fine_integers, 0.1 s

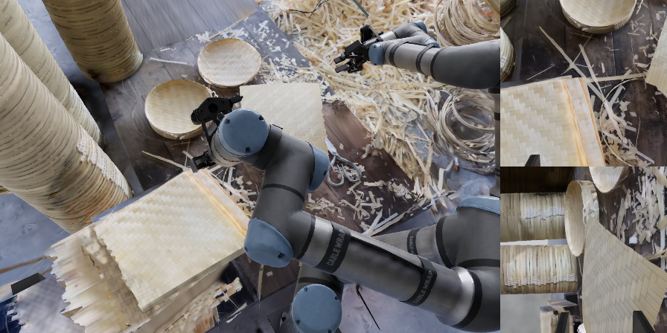R 700 -300 159, 16 95 -26, -6 -26 -97, 49. L 374 308 427, 47 -3 -88, 0 -100 3, 88. Camera -120 488 1216, 47 -25 -85, -47 -88 0
69957,-29974,15857,-18294,1679,-1101,4896,37414,30809,42664,30189,138,7552,8759

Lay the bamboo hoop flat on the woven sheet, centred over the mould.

69991,-30295,16808,-18305,1645,-1180,4991,37415,30808,42665,30188,138,7552,8760
